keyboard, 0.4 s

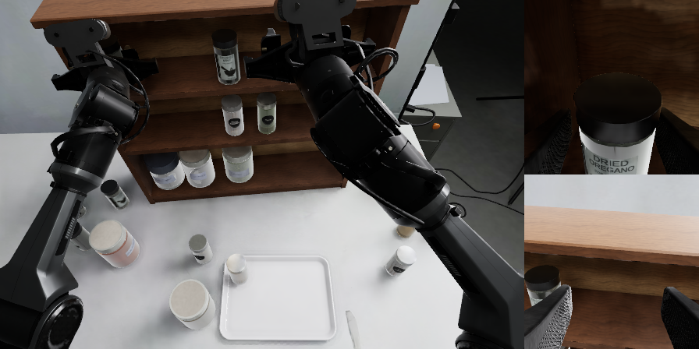R 43 245 418, -18 14 97, 98 -2 18, 63. L -280 331 504, -25 18 95, 97 0 25, 57. Camera 778, -2 81 58, 100 2 0

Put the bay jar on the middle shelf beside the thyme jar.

L> d2 s11
